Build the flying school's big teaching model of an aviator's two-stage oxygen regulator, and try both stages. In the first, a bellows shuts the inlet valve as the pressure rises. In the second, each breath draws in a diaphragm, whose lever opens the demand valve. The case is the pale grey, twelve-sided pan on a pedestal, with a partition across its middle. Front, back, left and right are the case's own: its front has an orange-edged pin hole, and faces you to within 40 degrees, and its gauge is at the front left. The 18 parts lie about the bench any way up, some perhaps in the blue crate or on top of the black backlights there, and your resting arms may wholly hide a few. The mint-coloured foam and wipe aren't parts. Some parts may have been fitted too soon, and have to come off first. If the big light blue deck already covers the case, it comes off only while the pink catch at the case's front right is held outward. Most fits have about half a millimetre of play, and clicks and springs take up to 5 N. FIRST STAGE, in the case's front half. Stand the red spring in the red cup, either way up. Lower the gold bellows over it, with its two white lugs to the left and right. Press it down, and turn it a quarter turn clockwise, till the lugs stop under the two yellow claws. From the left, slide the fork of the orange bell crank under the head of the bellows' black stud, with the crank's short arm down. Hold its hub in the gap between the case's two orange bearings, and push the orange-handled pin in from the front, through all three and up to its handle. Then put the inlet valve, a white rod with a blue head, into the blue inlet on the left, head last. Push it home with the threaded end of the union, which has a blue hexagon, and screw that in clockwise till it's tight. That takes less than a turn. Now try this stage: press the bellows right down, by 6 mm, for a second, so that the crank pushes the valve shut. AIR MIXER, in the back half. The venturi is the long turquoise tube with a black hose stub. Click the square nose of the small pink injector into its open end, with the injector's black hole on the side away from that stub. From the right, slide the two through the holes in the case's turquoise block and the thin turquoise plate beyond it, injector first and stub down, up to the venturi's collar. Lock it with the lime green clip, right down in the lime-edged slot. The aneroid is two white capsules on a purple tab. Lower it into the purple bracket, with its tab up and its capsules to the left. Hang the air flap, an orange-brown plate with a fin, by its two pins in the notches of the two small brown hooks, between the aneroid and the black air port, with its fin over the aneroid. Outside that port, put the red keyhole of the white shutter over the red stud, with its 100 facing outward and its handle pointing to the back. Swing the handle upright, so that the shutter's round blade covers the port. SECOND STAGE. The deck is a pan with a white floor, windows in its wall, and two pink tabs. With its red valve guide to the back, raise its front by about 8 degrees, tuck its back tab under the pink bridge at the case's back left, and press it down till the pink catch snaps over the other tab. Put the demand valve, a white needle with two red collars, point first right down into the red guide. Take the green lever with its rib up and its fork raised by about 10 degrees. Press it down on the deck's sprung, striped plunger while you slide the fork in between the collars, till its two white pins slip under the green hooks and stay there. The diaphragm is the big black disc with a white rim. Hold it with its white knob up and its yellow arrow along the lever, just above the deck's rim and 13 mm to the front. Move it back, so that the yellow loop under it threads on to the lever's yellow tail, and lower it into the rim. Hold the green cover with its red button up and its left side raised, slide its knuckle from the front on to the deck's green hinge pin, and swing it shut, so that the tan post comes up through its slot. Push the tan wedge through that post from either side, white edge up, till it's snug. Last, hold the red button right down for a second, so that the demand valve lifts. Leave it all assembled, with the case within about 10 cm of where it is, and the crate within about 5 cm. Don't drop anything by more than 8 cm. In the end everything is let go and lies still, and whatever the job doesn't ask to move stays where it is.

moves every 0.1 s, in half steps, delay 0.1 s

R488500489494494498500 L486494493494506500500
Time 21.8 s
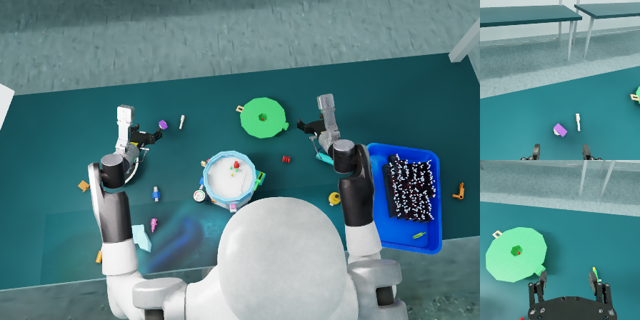C569 R555780394480559578597500524070e585769271 L417776386516558580598500480070e414759259

R475498479488488493500 L473486487490512500500
R461490472484484491500 L449474482486518501500
R454490466480480489500 L439472475480524503500
R483492481489486487500e590442542 L451478488488514505500
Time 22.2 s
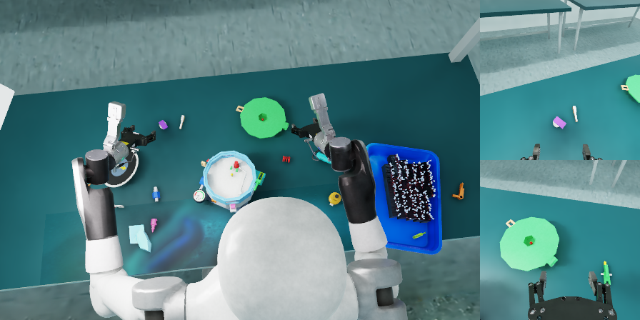C569 R548780389475567570595501532070e591765276 L412774382526565571595496468070e405751260

R479494473485484485500e588422554 L471482481486514505500
R464492464479478485500 L490488461478524501500
R460488462477474483500 L494482452476522507500
R461484468479476483500 L515488447474522509500
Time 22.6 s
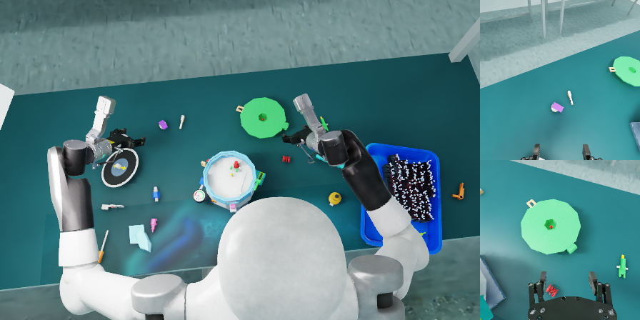C569 R539780381471579555589501546070e607751287 L407771376534574557589493456070e394738263

R465486472481480485500 L536496448476522509500
R467486476485480485500 L542500452477518511500e476446505
R477488485488486489500 L540502464484514507500e480452505
R479488487490488492500 L537504474486510509500
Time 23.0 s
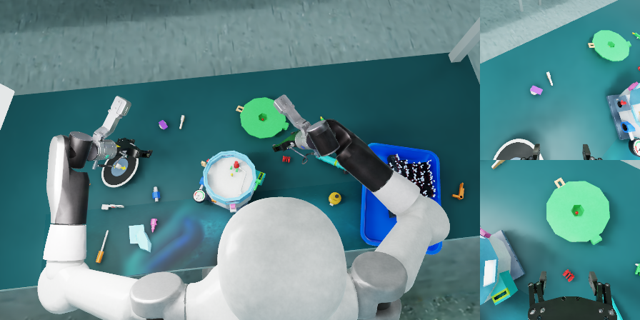C569 R531779373471588537581502559070e610733300 L415770365537585538583488445070e389727264

R475492481488486491500e492430542 L553512472481510511500
R471490481486484491500e486426541 L565512473482512509500
R478488489492488492500 L565514483484508509500
R484490493494492494500 L558514491488506507500e488408535
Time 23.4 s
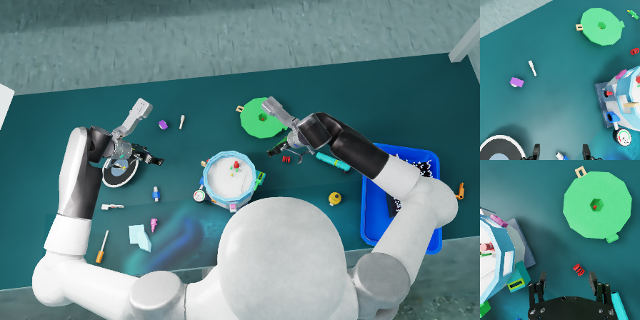C569 R525778368473593525575504566070e609721308 L426773359534591524579485441070e389722268

R486496491494494496500e489464518 L535514490487502511500e492410536
R490496496496496496500 L526510493489502512500e503434532
R492496498498496498500 L518502499496502508500
R496498498 L520502499498502506500
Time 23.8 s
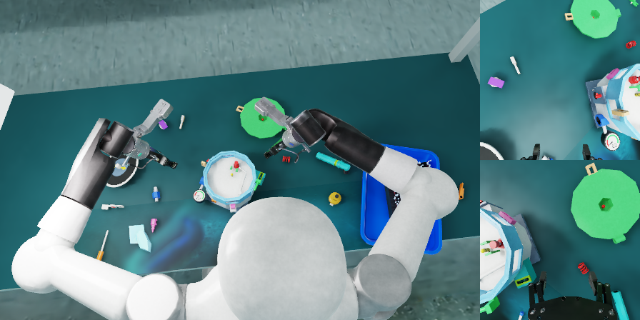C569 R523778366474594521572504569070e606715311 L435776357530594515579484441070e388708275

Re502464506 L518504497496502504500
Re502456506 L516504499496504504500
R506494506 L512504501
R502496504 L512504499498500502500
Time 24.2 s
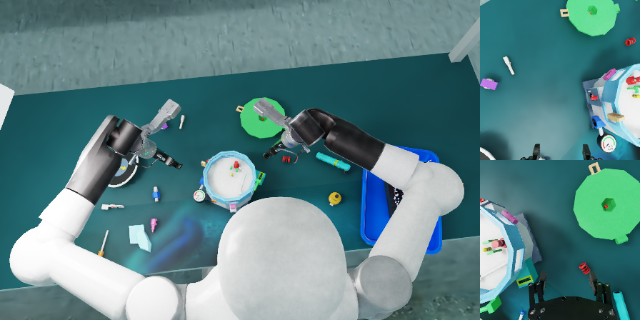C569 R522778366474595520571505570070e606710312 L438777357528595513579485440070e389704278

L514504499496502502500
Re500462504 L514504499
Re500452504 L508502498
R506494506 Le504482506
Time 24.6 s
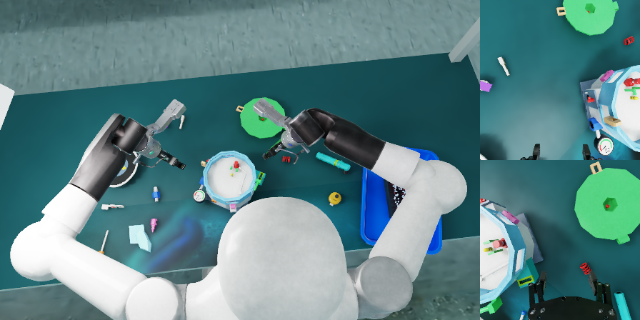C569 R522778366474595520571505570070e606708312 L441778356528596511578484440070e390703280

Le504482506
L498498504
hold
hold
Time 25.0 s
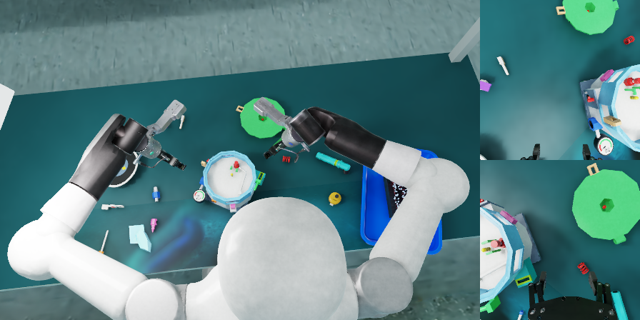C569 R523778366475595520571504570070e606705313 L441778356527596511578484440070e390701281

hold
hold
hold
hold
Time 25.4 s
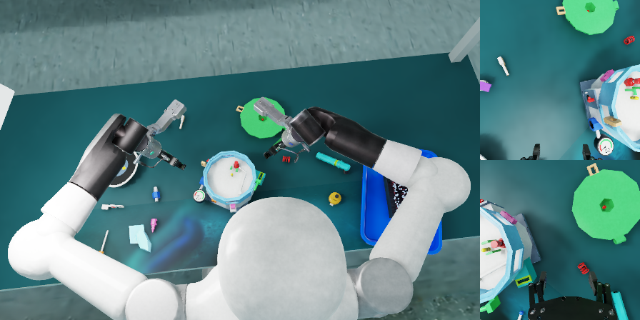C569 R523778366475595520571504570070e606704313 L441778356527596510578484440070e390701281

hold
L502492500502508504461
L506486498504516506461
L512476499506524508474
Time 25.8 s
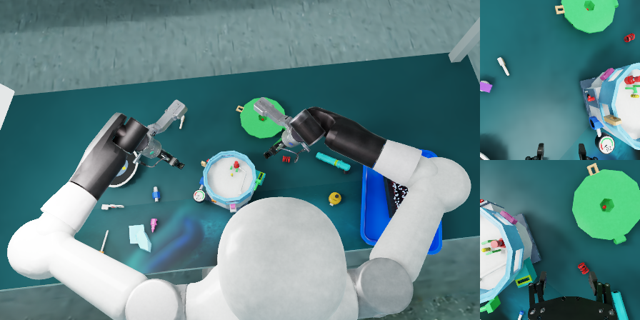C569 R523778366475595520571504570070e606704313 L441777356526596510576486437048e391699281

L512472497508530510493
L516466499510534510500e508450506
L514466499510536510500e510448504
L512466499512536511500
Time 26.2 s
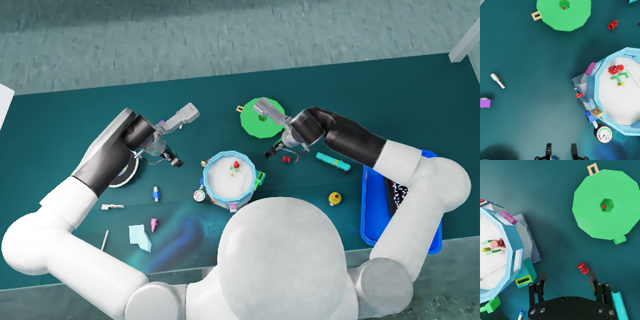C569 R523778366475595520571504570070e606704313 L444772356522597510561495421032e392692283

L514468497512534511500
L514470497510534510500
L516470497510536510500
L518474497509536512500
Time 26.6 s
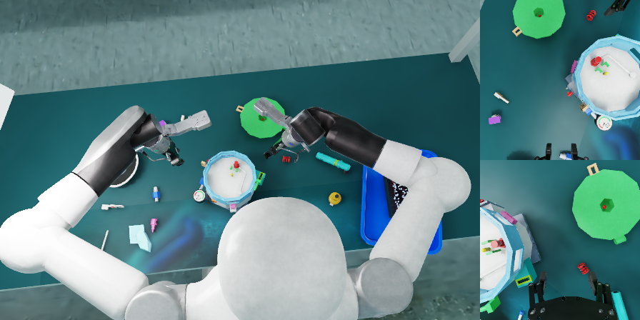C569 R523778366475595520571504570070e606704313 L446766356517598513538506408032e394685283

L520478495509534512500
L522480495510534510500
L524482495510536510500
L524484493510536510500
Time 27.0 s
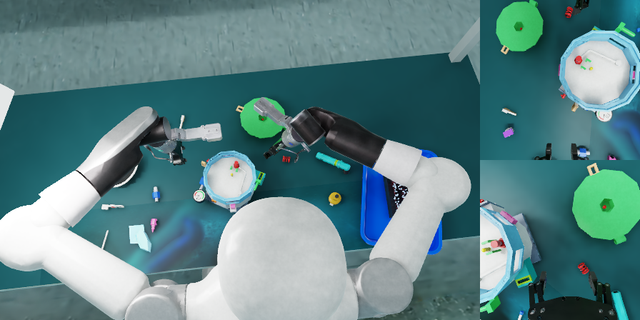C569 R523778366475595520571504570070e606704313 L450761355513598517513515402032e395681284

L526488493508534510500
L526490493508534510500
L528492493509536512500
L530494493509536512500
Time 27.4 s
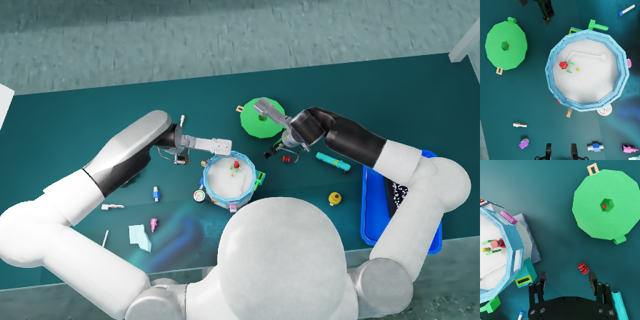C569 R523778366475595520571504570070e606704313 L456759355510597521486522403032e397677285

L532494492510536510500
L532496492510534510500
L532498494510534510500e518478509
L534500494509536512500e520476511
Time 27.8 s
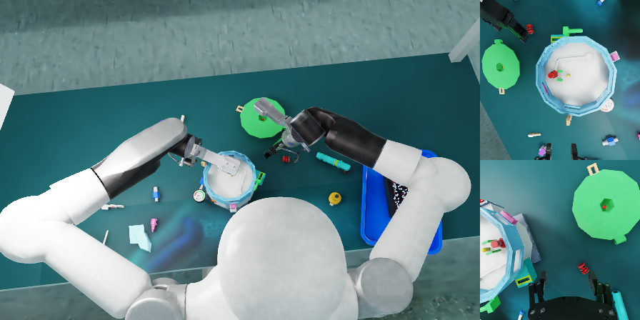C569 R523778366475595520571504570070e606704313 L462758354508596525460527412032e400674286

L532500494509536512500
L532502492508536510500
L530502493510534510500
L532502495510534510500
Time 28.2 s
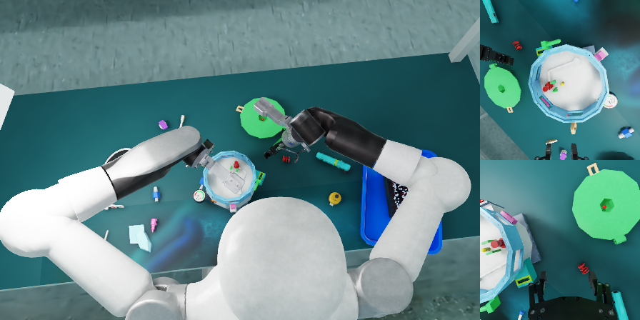C569 R523778366475595520571504570070e606704313 L469758353508595530436528428032e403671289

L532504494509536512500
L528504493509536512500
L526506491510534510500
L526506495510534510500
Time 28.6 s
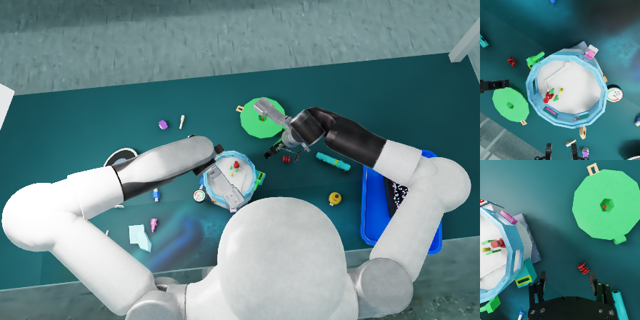C569 R523778366475595520571504570070e606704313 L475758352508593535418526449032e407669291

L526508493508534510500
L524508495510534510500
L520510495510536510500
L518512493509536512500
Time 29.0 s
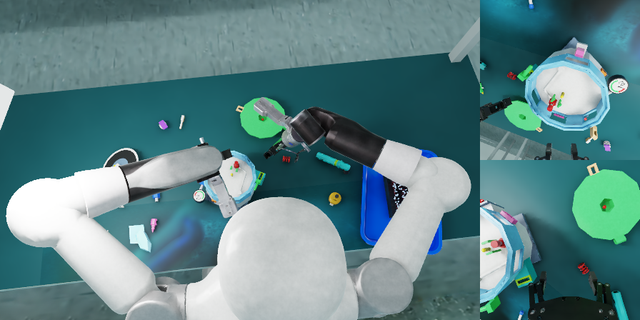C569 R523778366475595520571504570070e606704313 L480759352511591539406522474032e409668292

L518512493509534512500
L518514493508534510500e500512508
L514516495508534510500e496518508
L514518495508534508500
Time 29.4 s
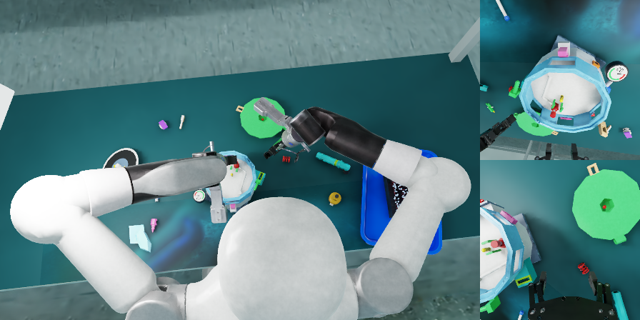C569 R523778366475595520571504570070e606704313 L484762351514589543401515501032e411668294

L514516495510534510500
L512520495509534512500
L514524493508534510500
L512532497506530508500e497528514
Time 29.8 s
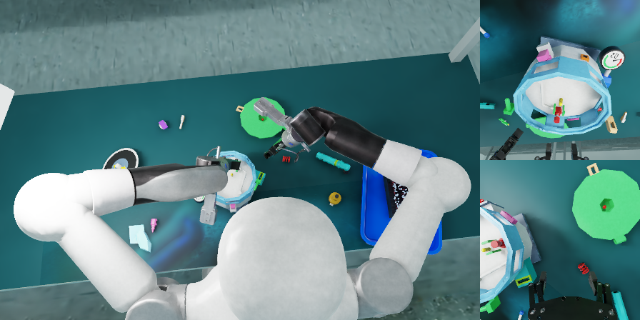C569 R523778366475595520571504570070e606704313 L487765351518587546404506527032e411669295

L510536498506524508500e497534518
L510530498502516504500
L508524500500508502500
L504522504
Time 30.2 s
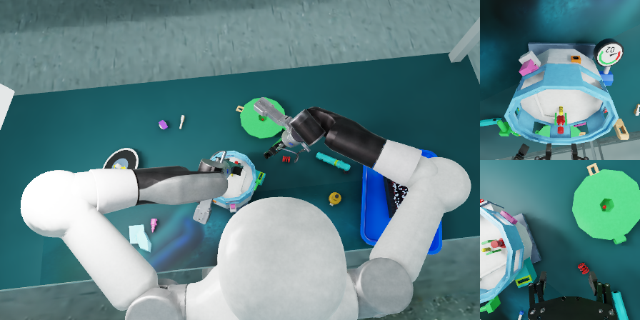C569 R523778366475595520571504570070e606704313 L489771351521587545409500542032e411673298

L502518502e496526508
L502516502e492526506
L502516502
L502514504
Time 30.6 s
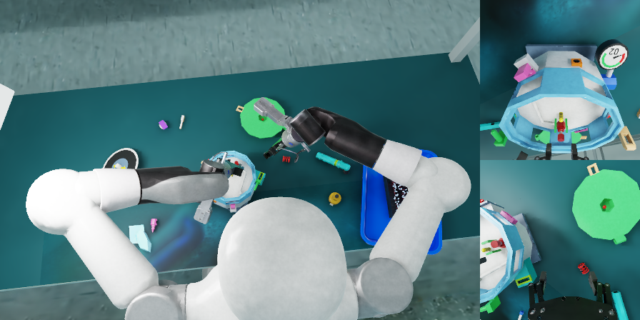C569 R523778366475595520571504570070e606704313 L489774352521587545409500542032e411677299

L502514504
L502508502
L502504500
hold
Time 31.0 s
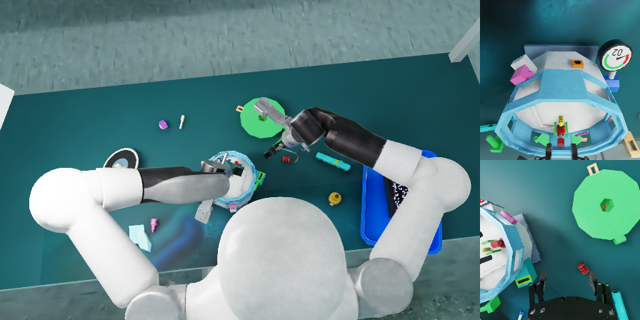C569 R523778366475595520571504570070e606704313 L489776353521587545409500542032e412678300

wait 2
L504510506
L506518510
L506520510
L504516506
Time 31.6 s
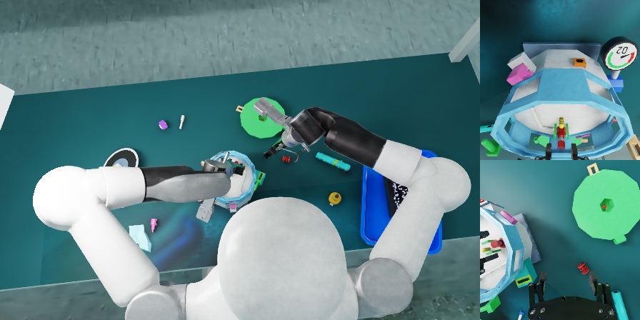C569 R523778366475595520571504570070e606704313 L490778354521587545409500542032e413679301

L502512504
L502512504e498520504
L502514506e498522506
L502514506
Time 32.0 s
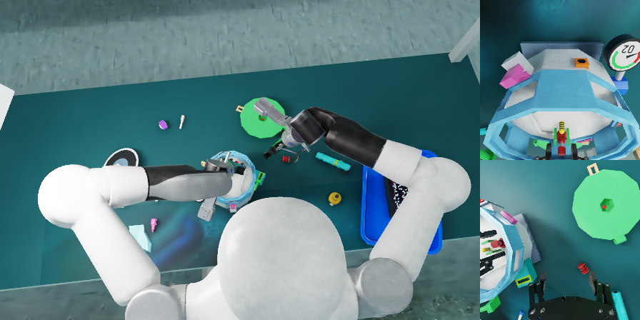C569 R523778366475595520571504570070e606704313 L491781355521587545409500542032e414682303

L502510506
L504504504500500500468
L502502502500500500468
L502500500500500500481
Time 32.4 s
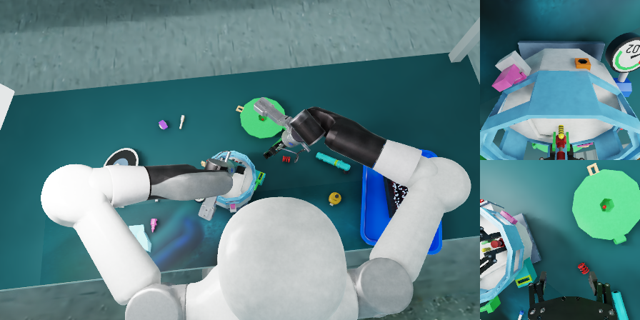C569 R523778366475595520571504570070e606704313 L491783356521587545409500542016e414684304

L502500500500500500489
L502500500500500500489
L500500498500500500489
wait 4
L500496500
L500492500
L502488500
L502488500
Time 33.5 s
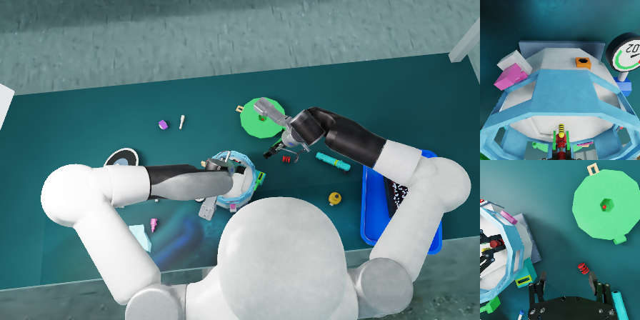C569 R523778366475595520571504570070e606704313 L491782356521587545409500542012e414683304

L502492500
L500496500
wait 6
L502480500
L502462500
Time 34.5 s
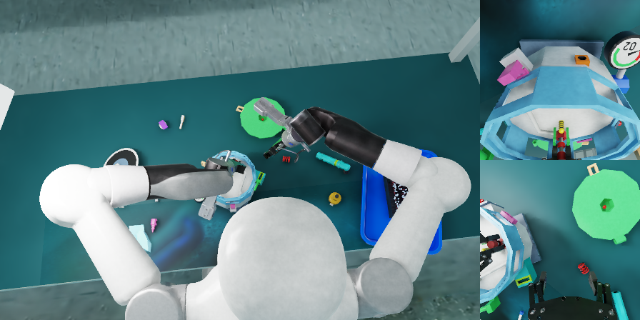C569 R523778366475595520571504570070e606704313 L491780356521587545409500542012e414682303

L502452502
L500452502
L500442500498496498490
L498434500496494498490
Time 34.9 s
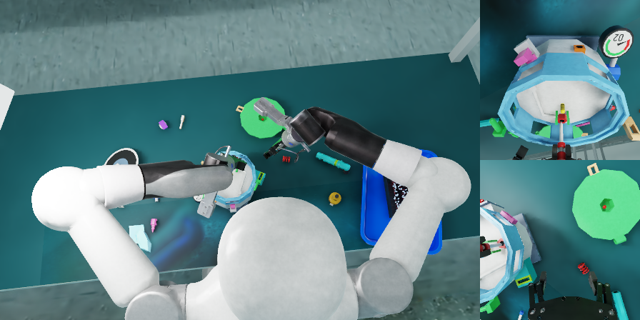C569 R523778366475595520571504570070e606704313 L491771355521587544409501542013e413678300

L496438494490484494490
L495448486482474491490
L495452486480474491490
L497452488480474489490e490492490
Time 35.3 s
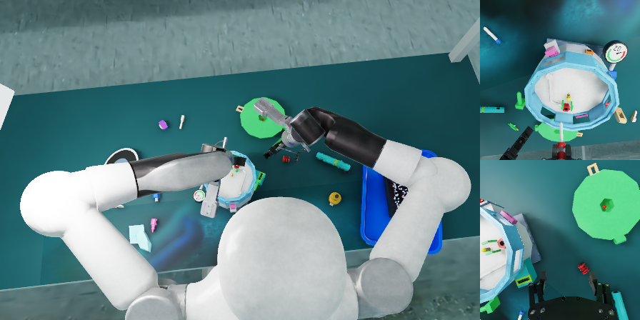C569 R523778366475595520571504570070e606704313 L491760352520591536405510528013e411673297

L495456486478472489490e490496490
L495460482478472489490
L493464480480472491490
L493468476478472491490
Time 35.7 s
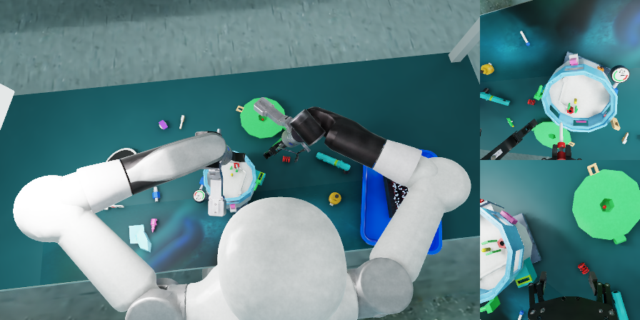C569 R523778366475595520571504570070e606704313 L490752347521595524402521506013e409671294

L491474470478472491490
L492478468480472491490
L492484462478472491490
L490488457478472489490
